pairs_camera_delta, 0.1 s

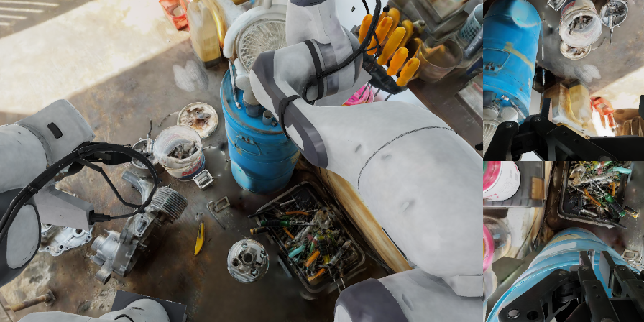R 172 -107 793, 19 46 87, -74 65 -19, 16. L -262 -28 599, 11 -12 99, -98 -15 9, 88. Camera 1286, -1 -37 -93

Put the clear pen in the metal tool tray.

R: position x=+2 y=+8 z=+6 rotation rx=-0.2 ry=+0.1 rz=+0.1 grip=-1
